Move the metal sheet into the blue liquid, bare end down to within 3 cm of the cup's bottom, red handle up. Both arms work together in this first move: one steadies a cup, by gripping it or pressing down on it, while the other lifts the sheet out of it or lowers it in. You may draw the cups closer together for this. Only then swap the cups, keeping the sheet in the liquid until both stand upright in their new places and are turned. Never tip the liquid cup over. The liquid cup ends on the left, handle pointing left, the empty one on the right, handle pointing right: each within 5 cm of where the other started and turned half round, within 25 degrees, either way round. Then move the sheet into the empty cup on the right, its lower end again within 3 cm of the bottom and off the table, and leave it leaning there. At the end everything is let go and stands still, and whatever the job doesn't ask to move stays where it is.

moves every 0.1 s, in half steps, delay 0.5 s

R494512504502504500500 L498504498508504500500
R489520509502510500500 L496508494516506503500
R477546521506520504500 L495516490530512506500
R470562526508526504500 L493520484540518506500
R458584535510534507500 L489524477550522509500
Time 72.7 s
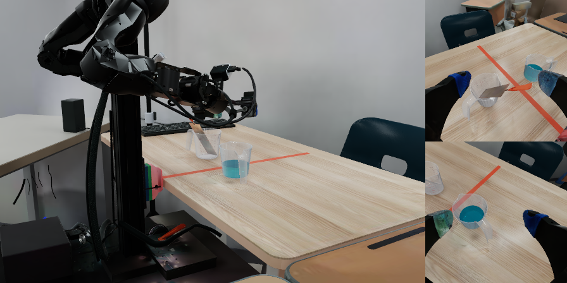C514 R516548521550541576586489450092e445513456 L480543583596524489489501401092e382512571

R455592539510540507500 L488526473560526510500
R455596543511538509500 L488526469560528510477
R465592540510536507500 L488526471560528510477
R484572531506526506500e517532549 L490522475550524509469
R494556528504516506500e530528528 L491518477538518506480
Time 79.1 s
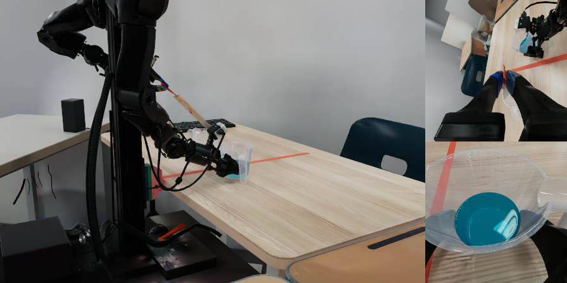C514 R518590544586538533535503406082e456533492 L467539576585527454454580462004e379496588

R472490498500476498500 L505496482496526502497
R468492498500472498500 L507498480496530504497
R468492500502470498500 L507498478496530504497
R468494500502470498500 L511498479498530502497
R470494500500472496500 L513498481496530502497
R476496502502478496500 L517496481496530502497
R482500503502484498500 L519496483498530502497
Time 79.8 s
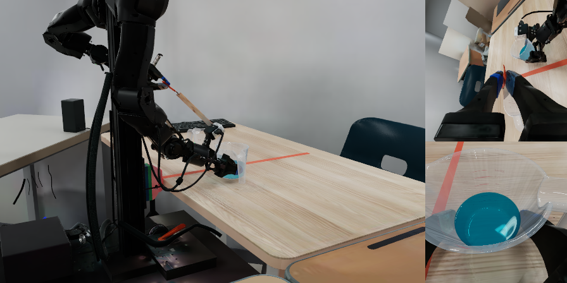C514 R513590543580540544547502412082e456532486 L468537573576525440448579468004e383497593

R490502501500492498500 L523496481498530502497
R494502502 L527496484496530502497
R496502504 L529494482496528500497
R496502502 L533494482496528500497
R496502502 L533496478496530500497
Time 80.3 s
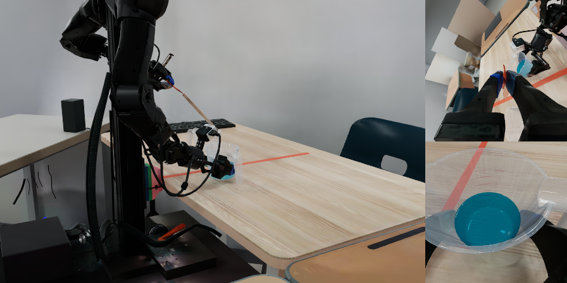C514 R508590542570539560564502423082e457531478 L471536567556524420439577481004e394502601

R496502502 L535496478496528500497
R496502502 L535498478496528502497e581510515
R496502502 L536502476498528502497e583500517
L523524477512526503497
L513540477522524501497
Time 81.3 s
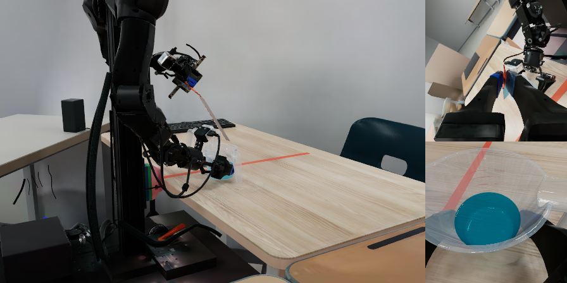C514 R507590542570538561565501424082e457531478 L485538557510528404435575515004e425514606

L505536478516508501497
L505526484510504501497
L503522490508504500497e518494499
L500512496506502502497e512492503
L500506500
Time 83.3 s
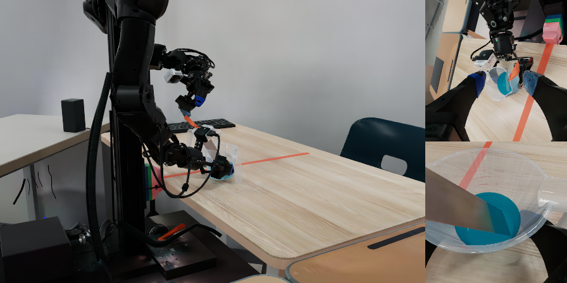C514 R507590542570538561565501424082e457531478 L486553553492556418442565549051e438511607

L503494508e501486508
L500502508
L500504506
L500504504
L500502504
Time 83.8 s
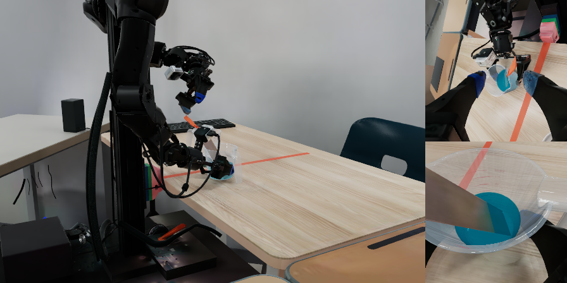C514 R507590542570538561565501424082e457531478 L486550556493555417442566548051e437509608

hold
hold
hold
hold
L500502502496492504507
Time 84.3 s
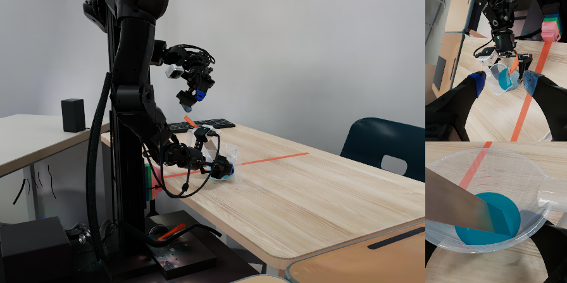C514 R507590542570538561565501424082e457531478 L486550556493555417442566549051e437508609

L500504504494484506507
L500510508489470509510
L501510510483460513507
L497514512479448519510
L497518514477440521507
L493520516475438522510
L493520516475438522507
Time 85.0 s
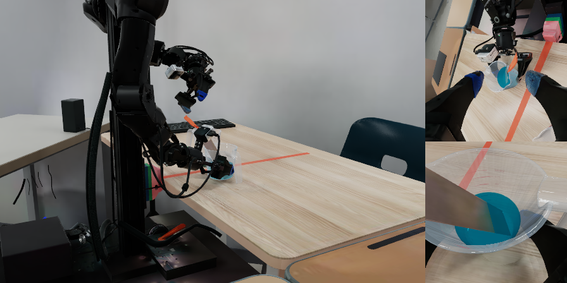C514 R507590542570538561565501424082e457531478 L487551558502553415435565539060e433509609

L495518516475440522510e440496492
L493518514475440520507e446492493
L493520514477440521510
L487524509474442524507
L495518514477440521506
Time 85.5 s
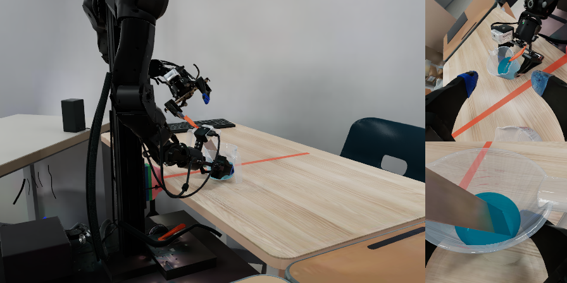C514 R507590542570538561565501424082e457531478 L488555563540539417417554485075e419512607

L495516516477440521500
L495514518477440521500
L497514522481438523500
L500512526483438523500
L502506526483438523500
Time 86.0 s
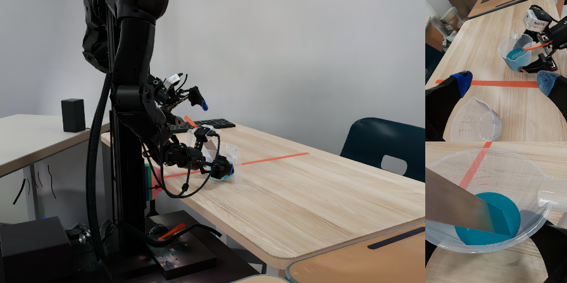C514 R507590542570538561565501424082e457531478 L488560568575534443434531432089e406511604

L506506528483438523500
L506504530483438521500e491538453
L508504533485438521500e501546448
L508504535485436521500
L510502533485436521500
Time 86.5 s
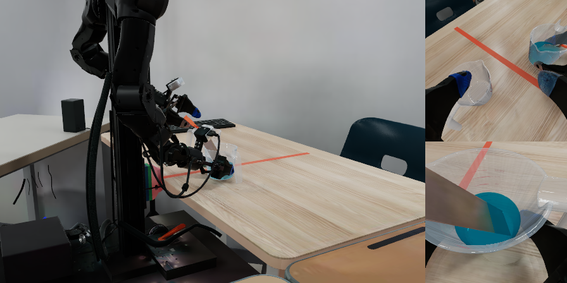C514 R507590542570538561565501424082e457531478 L488565577587547487480510403091e400513598

L514500533485436519500
L513502517487446515500e542560404
L506510504489450513500
L493522488487462511500
L488526473490476507500
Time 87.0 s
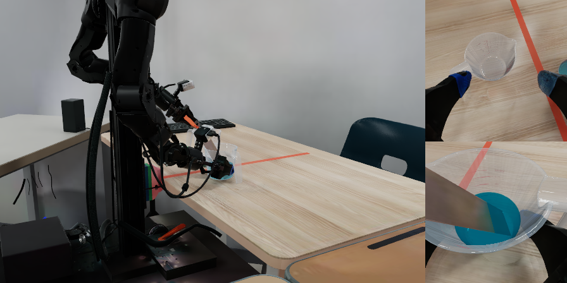C514 R507590542570538561565501424082e457531478 L487569586568568527536500407091e402523586

L487520479494486506500e506506434
L487516479494490506500
L489512485496492504500
L493510486498494502500
L495508492e501496460
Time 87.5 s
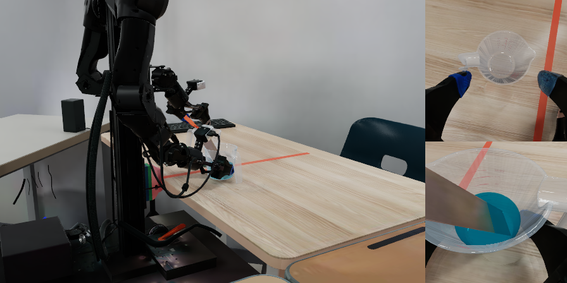C514 R507590542570538561565501424082e457531478 L489570587549576544566501425091e411533568

L496504494e500496466
L492506500
L496502502
L496502502
L496502502
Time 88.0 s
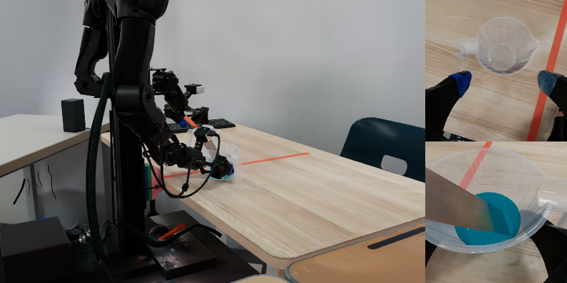C514 R507590542570538561565501424082e457531478 L488572583545578544569501428091e411533560

hold
hold
hold
hold
L504510504
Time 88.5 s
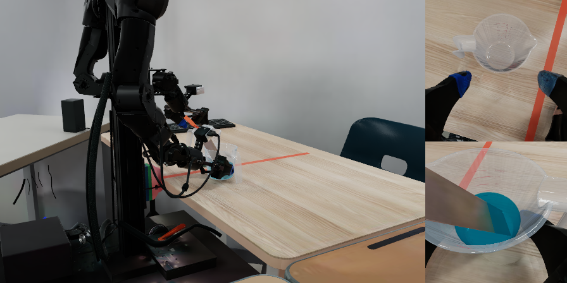C514 R507590542570538561565501424082e457531478 L488573583544578544570500429091e411533556

L505520510
L513536519498502500500
L522544527e528506498
L528550534e538508500
L530554530
L530548532
L528544532
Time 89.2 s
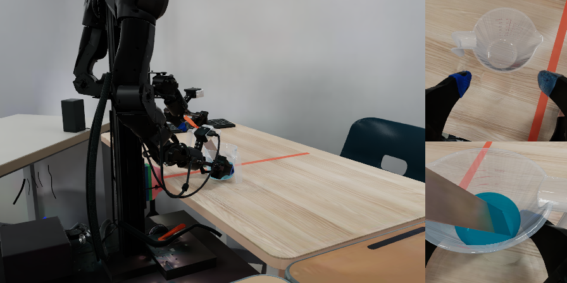C514 R507590542570538561565501424082e457531478 L488577584544579543570499429091e413533556

L523530521
L515518515
L510506507500500500485
L506500504500500500485
L506498502500500500492
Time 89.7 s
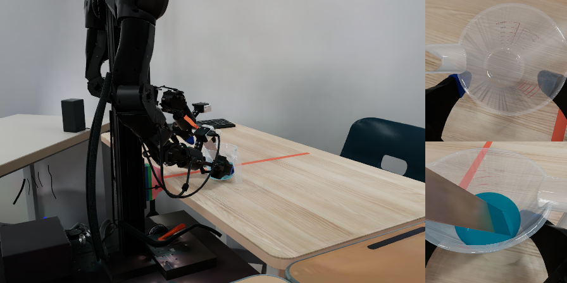C514 R507590542570538561565501424082e457531478 L495590591545578543570500428091e420535558

L506498502500500500495
L506498502500500498495
L504498500500500498495
R500492500502496500500 L506492498500504500505
R498486502502490500500 L510486499500508500500e497500522
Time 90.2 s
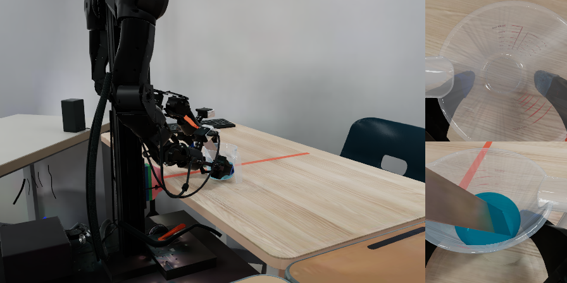C514 R507590542570538561565501424082e457531478 L496593593544579543570500429081e424535559

R494484506502480498500 L522484493500520498500e496500534
R491482511502472496500 L534482496504530498500
R491484515502466494500 L539488490504536498500
R493484518504464494500 L541492487502540498500
R493486516504464494500 L535498486502540500500
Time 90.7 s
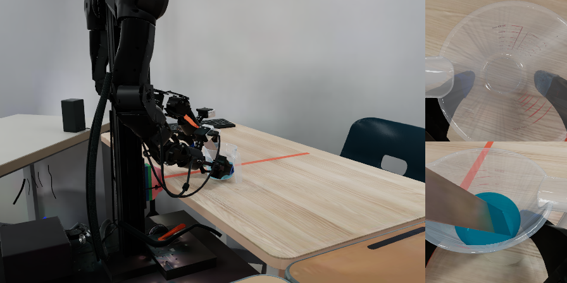C514 R506590543567540563568503426082e458530477 L497592592544580541569499428081e424535561

R491486513504464494500 L533498488502538500500
R489486515504464494500 L531500486502538500500e515494545
R489486515504464494500 L529498486502538500500e517492545
R487484515506464494500 L527498488504540500500
R487486513506464494500 L529498486504540498500
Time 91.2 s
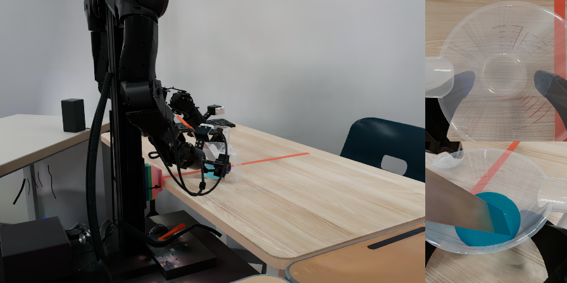C514 R502590545545541579586504449082e464529472 L506590589556578526543499410081e426535568

R485486511506464494500 L525498484504540498500
R485486511506466496500 L523500483502538500500
R483486511506466496500 L521500483502538500500
R481486511506464496500 L521498483502538500500
R479486509506464496500 L517498481502538500500
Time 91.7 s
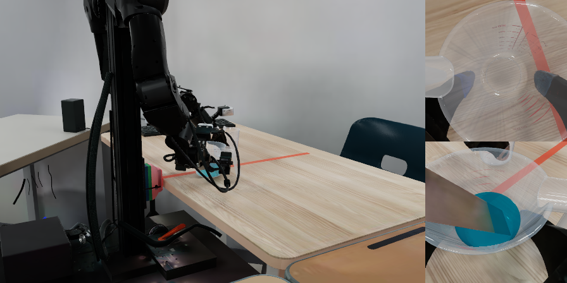C514 R496590548516541590598504481082e472527472 L513590584562578505510499401081e430533576

R479486509506466498500 L517498481502538498500
R475488508506466498500 L513500481502538498500
R475488508508464499500 L511502481502538500500
R469486512508464500500 L511500479502538500500
R471486510506466500500 L511500479502536500500
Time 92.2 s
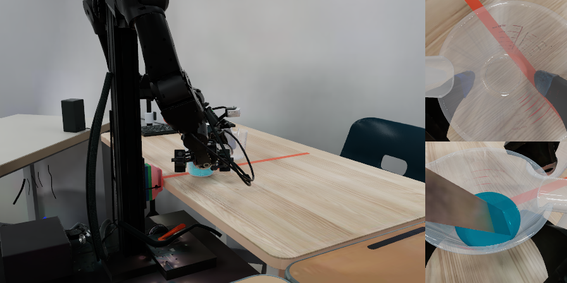C514 R489590549486541590599503514082e480527475 L518590577560578483475498403081e437530582

R483486509508480500500 L509498483502522500500
R487486509508484500500 L505500486502518500500
R484488507506482500500 L501502486500522500500e527480514
R483488509508482502500 L503502484500522500500e529478514
R487488509508488502500 L502502496504516500500
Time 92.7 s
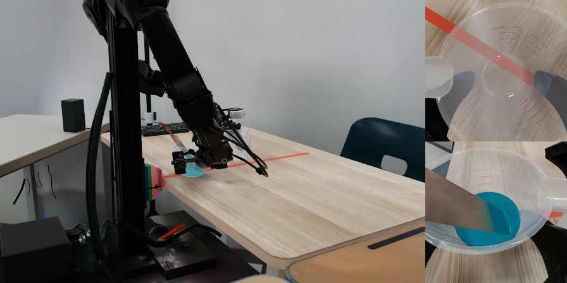C514 R482590549457541580589503545082e486526481 L520590573552578465445499417081e444527585

R492492507506490502500 L500506496502510500500
R492496505506490500500 L500508492502512500500
R492496507506490500500 L499510492502512500500
R494500506504494500500 L502508496500506500500
R496502504 L500508500
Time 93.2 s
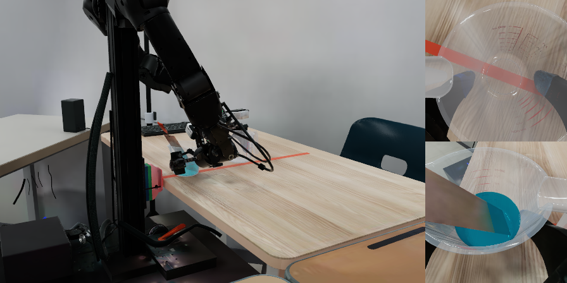C514 R478590549447541574582503557082e488526485 L521590570546578458433499426081e451523586

L500506500e510490505
Le506492506
L498502506506504500500
L500500504
hold
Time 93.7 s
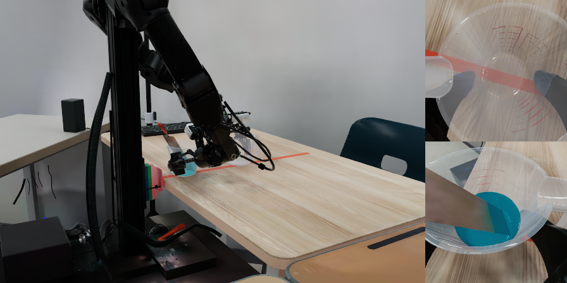C514 R477590550442538572579503561082e489526489 L521592569543578455429500430081e455521585

hold
hold
hold
hold
hold
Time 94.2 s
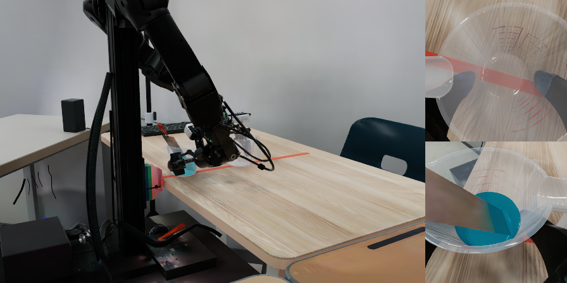C514 R477590550442538572579502562082e488526489 L521593568543578455428499430081e456520585

hold
R500500498500500502514 L500500502500500500514
R502500498500500500511 L498500502500500500511
R502496502502502502507 L498500502500500500507
R502492506
R508490497 L494494508
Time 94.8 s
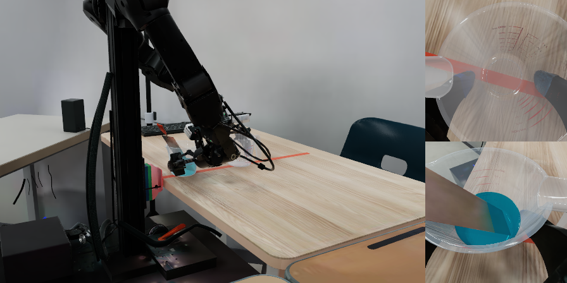C514 R477590550442538572578502562082e488526489 L521592568543578455428500431081e456520585

R513488489 L489486511
R526484472500502500500 L481472519
R534478462498504498500e505488456 L471466520
R547474447490512495500e503476426 L452468533e442486561
R550472437484520493500 L435476538496502498500e436478564
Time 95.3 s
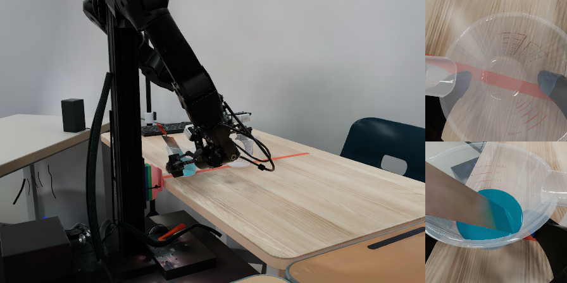C514 R476591549441538571578502563091e489526488 L521592568543579455427500431091e454520587

R548476437479524491500 L413500543500508500500
R549474451475528488500 L410510536494506498500
R549474481477526489500 L405518512488510495500
R550476503481522489500e514468475 L406518496484514493500
R552476535487518491500e528480504 L416510465479520491500
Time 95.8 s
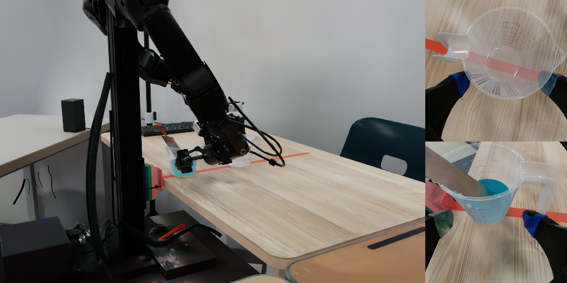C514 R486586538448546572583504556091e490522477 L513584576544578455428500431091e443519597

R553482547486512493500 L425504449475524488500
R556480560488512493500 L432498438473526486500
R556478566490512493500 L434500440473526486500
R558478566490514493500 L439502452477522489500
R558478566490514493500e539494551 L448504459483518491500
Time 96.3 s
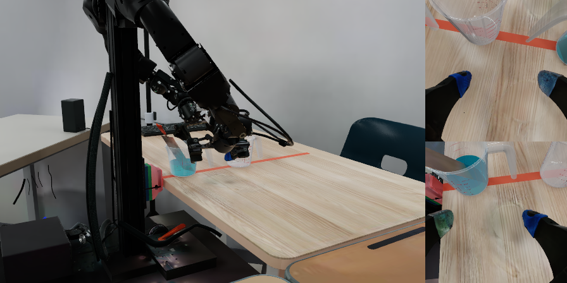C514 R499582533470566569594506535091e490515465 L493586579545569443421500439091e429516604

R551482555492512494500e539486547 L464502468486512493500e487518483
R544488541490508493500 L474502472488510497500e487520481
R530494528492506498500 L485498479488504497500
R523496523496506500500 L487498483490504495500
R521494519498506498500 L491500489
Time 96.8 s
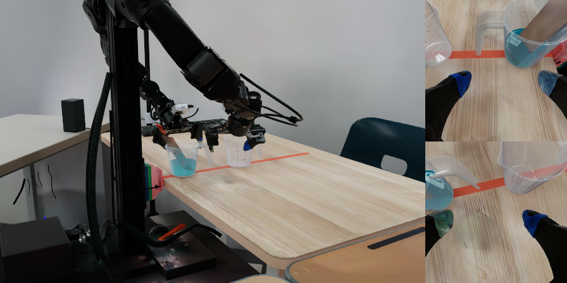C514 R513577549482575564597504523091e496516474 L478585566538548421410501457091e425517603

R517494519498504498500e517488519 L496502496
R511494513e515486513 L496502496
R506498504 L496502496
L496500496
L496500496
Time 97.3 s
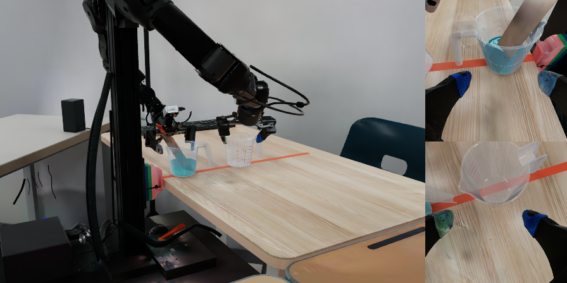C514 R521576556488579560598502517091e502514482 L474585561534541416407502463091e424519601

L498500496
hold
hold
hold
hold
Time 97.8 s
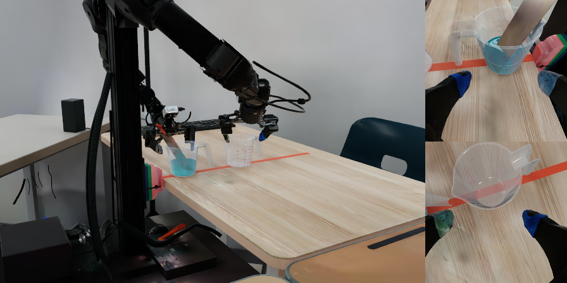C514 R522575557489580559599501517091e503513483 L474585561534541415407501463091e424520601

R497506512 L505504490500502500500
R493516522500502502500 L509506479500506500500
R488534535 L517514459500506500500
R489550541 L521524449502504502500
R489560541 L521526445
R496560540 L521524449
R501538520 L510518473
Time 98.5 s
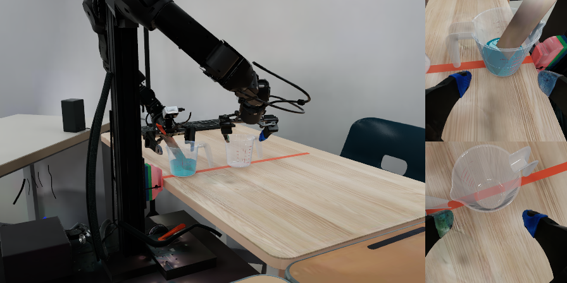C514 R522576560489579560599502515091e503514487 L474585558532540414406501465091e426521599

R501528510 L505510484e501514480
R503528510 L505510490e499512482
R498520508498502500485 L508506497500496500485
R498508502498502500485 L506500498500498500485
R502504494498500498492 L502500504500498500492
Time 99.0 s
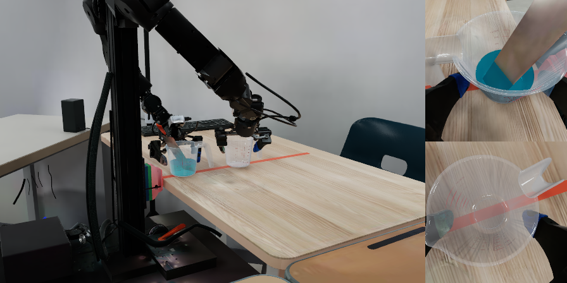C514 R518588571488578561599503516091e500518501 L479590546530540413405501467091e430526593

R502504494 L502500504500498500495
R502504494 L502500504500498500495
R500504494 L502500504500500500495
R502496492498504500507 L501494508500496500505
R505490490498508500500 L503488512502490500500
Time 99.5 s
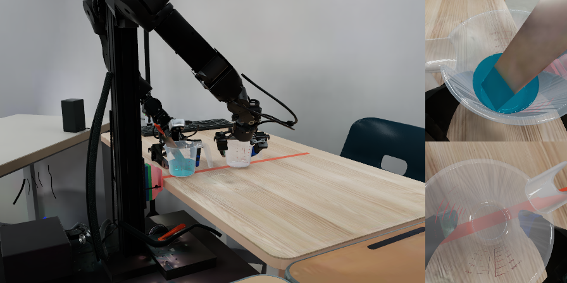C514 R519591573489578561599502515080e498518507 L479592544529541414405500468081e430527591

R505486488502522502500 L505484520500478498500
R501486490504530502500 L504482528496470498500
R499492484502534502500 L504488534498464498500
R499494482504538502500 L506492536498460498500
R499496482504540502500e468524460 L510492539496460498500
R499496478502538502500e466524466 L509494541498460498500e468492502
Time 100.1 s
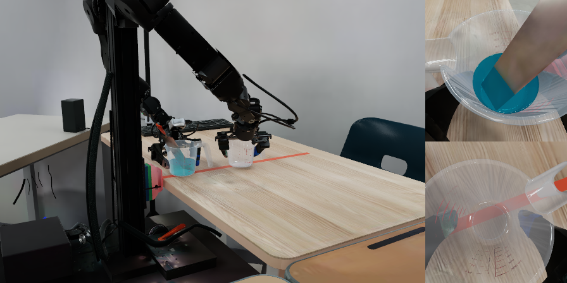C514 R521590571495580560600501507080e498519502 L479591546536542417408500461081e427527592

R497494478504538502500 L515494545498460496500
R498496476502540500500 L511494543498462498500
R496498474502540502500 L515496543498460500500
R492496475504538502500 L519492547500460498500
R494498472502540502500 L523492550500460496500
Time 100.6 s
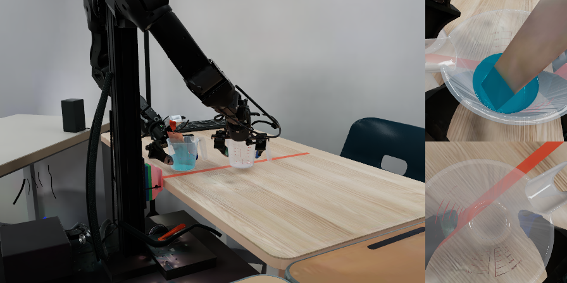C514 R522589565516580558596501472080e493524491 L481590557563542435428500431081e416526592

R492498471502540502500 L523492550498460496500
R490498471502540502500 L527492552498460496500
R488498471502540502500 L531490550498460496500
R484498473504538502500 L535490550498460496500
R484496475504536500500 L533490548500464496500
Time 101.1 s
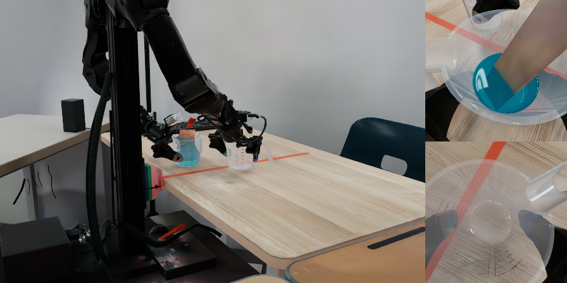C514 R522589557536580548580501439080e485527485 L484590569582542461456500410081e410525590

R489496485502524500500e453514507 L524490530500476496500
R490496493502518500500e451514511 L521492523500480496500
R491500489504520502500 L521494523498480496500
R491502485502518502500 L522494525498482496500
R493500490502514500500 L519496523500486496500
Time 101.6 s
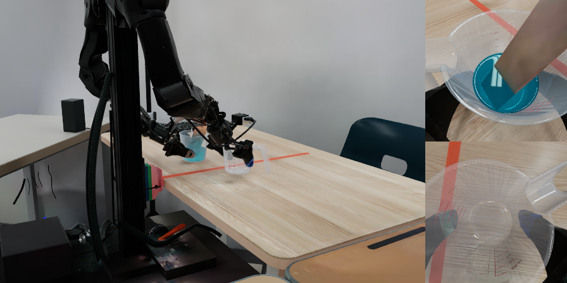C514 R520589547551580532553501415080e477530483 L490591583590543492490501400081e409527587

R496498498502508498500e463506514 L515494517502490496500
R496500498502506500500e459508517 L517492515500492496500
R492506496502510504500 L517496515500492496500
R494506494502510500500 L517496517500490496500
R494506496502508500500 L517496517502490496500
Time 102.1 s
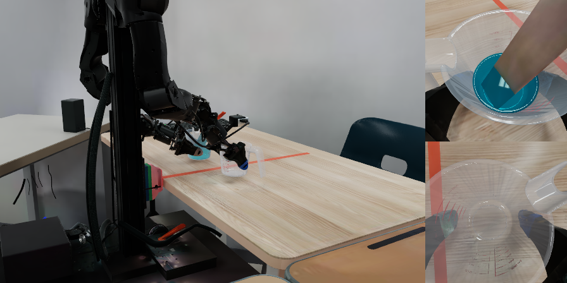C514 R518589544555580524539501408080e469532484 L493591587590543505505500400081e410528584

R494510496 L513500513502494496500
R498508500e475502518 L509502509
R500506502e477502517 L506502506
R494506500 L504500504
R496502500 L502500504
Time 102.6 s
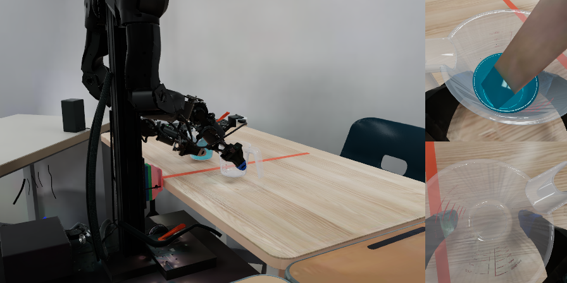C514 R517590543557580522534501406080e463533487 L495592590590542511512501401081e412530583

L502500504
L502500504
R496502500 L502500504
hold
hold
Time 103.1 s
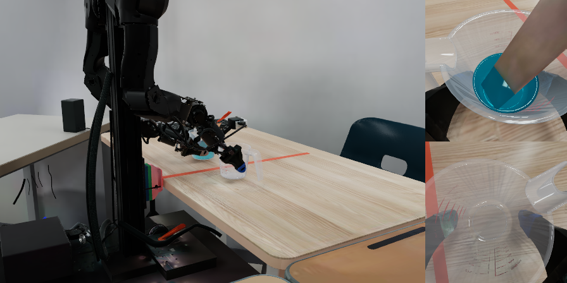C514 R518591543557579521533502405080e460533488 L496592591591540512513501401081e413530582

hold
R498502500500502500514 L500500502500500500514
R498500500500502500512 L500500502500500500511
R500498500500500500508 L500498498500500500507
R502496500
R498490498 L490494495
R490484497e478498499 L482490495
R481470491e467496490 L464484492
R469458490 L446480495
R460438494504500500500 L436462496498510498500
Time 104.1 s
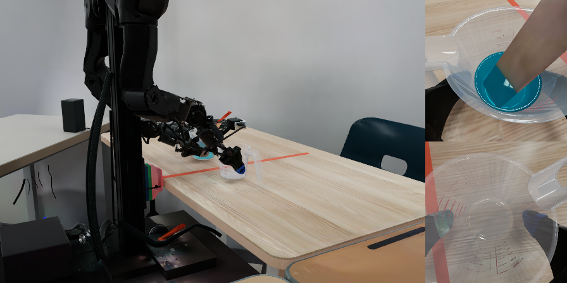C514 R517591543556580521532502405091e459533488 L496592592590541513514501401091e412530582

R454426495506500498500 L432448500498520494500
R450418505514498499500e439482482 L435428518499532488500
R447414513518496501500e430478492 L438416524499540486500
R460422528528498506500 L452422531501536486500
R477428541536498504500 L462434524499534488500
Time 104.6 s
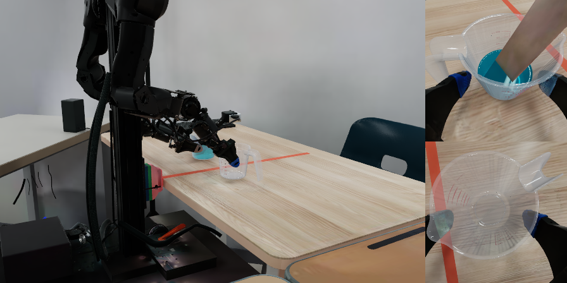C514 R511583540556580520532502405091e452532485 L488586590591540511512500401091e405525586

R495446556546496507500 L473454516499526492500
R508460567554494507500 L479470513500518496500
R528470568554496505478 L483478511500514496500
R534478572556496507478 L485480509500512496500
R532484558546496507469 L492492505502506500500
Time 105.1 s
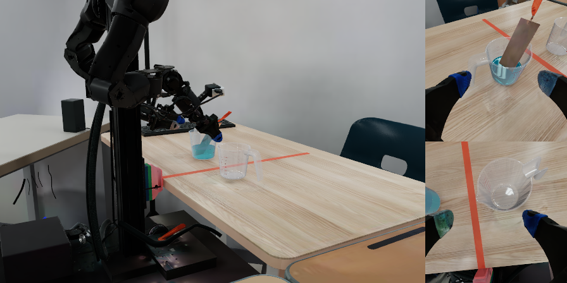C514 R500564544554576536533519408091e443529482 L475567596595527482481499402091e395510597

R525490544534498504480e542514501 L496498504
R518492531524500503485e543510491
R511496523514496501494
R507496518512496501500
R507494514512498501500
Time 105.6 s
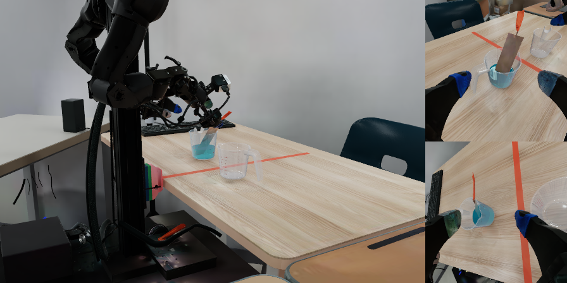C514 R504557562545554571535562430061e444530484 L471562599593524471470500404091e395505602

R505496508506500500500e521502491
R506498502e521502489
hold
hold
hold
